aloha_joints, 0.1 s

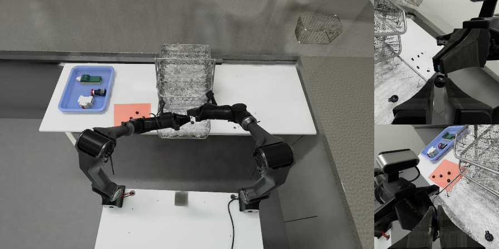R joints 16 93 -56 85 54 -81, 323 -29 207, 24 89 -38, 75 -42 -51, 2. L joints -24 101 -45 62 -56 -70, 306 -18 179, 30 -93 -20, -75 -36 56, 14. Camera -161 -27 978, 48 1 -88, 3 -100 0
[-0.426, 1.754, -0.785, 1.074, -0.981, -1.225, 0.14, 0.272, 1.627, -0.985, 1.486, 0.939, -1.415, 0.02]

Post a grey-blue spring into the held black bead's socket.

[-0.426, 1.754, -0.785, 1.074, -0.981, -1.225, 0.00, 0.279, 1.624, -0.946, 1.512, 0.931, -1.452, 0.00]
